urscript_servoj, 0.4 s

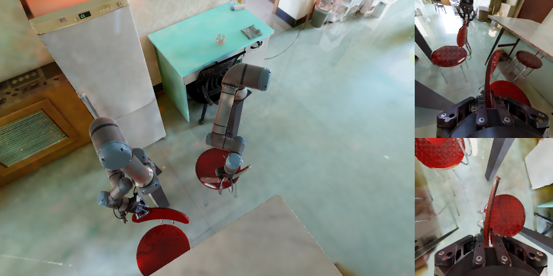R joints -154 -47 90 -127 -94 -122, -385 88 -47, 10 -6 -99, 85 -52 12, 17. L joints 164 -83 161 -134 -71 13, -191 579 -51, -46 -42 -78, -78 61 13, 17. Camera -712 618 1455, 35 -37 -86, -72 -69 0
servoj([-2.6938, -0.8270, 1.5649, -2.2114, -1.6455, -2.1319]) # right
rq_move(205) # right
servoj([2.8615, -1.4478, 2.8150, -2.3303, -1.2337, 0.2312]) # left
rq_move(206) # left

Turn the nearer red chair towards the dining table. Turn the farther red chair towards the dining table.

servoj([-2.5842, -0.8584, 1.6359, -2.2671, -1.6598, -2.2927]) # right
rq_move(255) # right
servoj([2.9074, -1.3668, 2.6252, -2.1783, -1.3433, 0.0750]) # left
rq_move(254) # left
